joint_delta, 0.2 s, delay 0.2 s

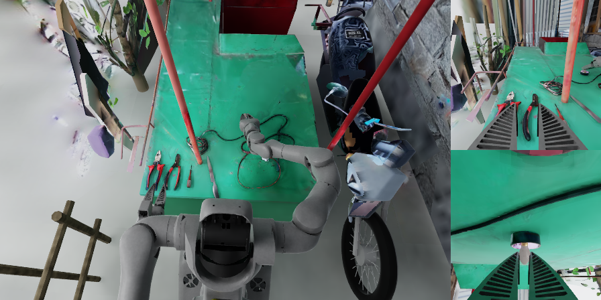R joints 22 -33 -114 -84 -81 -11 40, 746 -74 44, 84 14 -52, -17 99 -1, 16. L joints 139 -3 -18 -147 -16 -10 -12, 263 310 142, 94 0 -35, 0 -100 0, 35. Camera -158 -4 1291, 48 2 -88, 5 -100 1

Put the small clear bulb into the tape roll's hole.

R499501499502500499499513 L500500500500500500500501
